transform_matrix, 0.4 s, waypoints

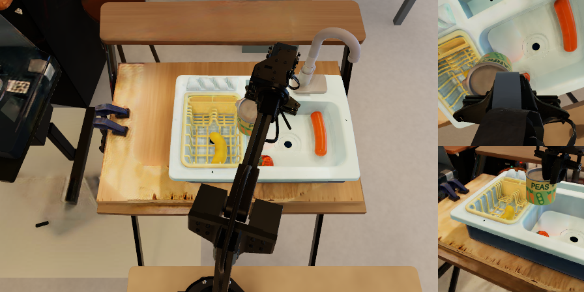R 357 -88 134, -1 1 -100, -37 -93 0, 9. Camera -5 -2 723, 44 1 -90, 3 -100 0
matrix: 0.928 -0.371 -0.012 0.357 -0.371 -0.929 0.008 -0.088 -0.014 -0.003 -1.000 0.134; gripper: 0.009

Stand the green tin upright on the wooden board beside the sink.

matrix: 0.740 -0.673 -0.016 0.302 -0.673 -0.740 0.005 0.070 -0.015 0.007 -1.000 0.154; gripper: 0.000
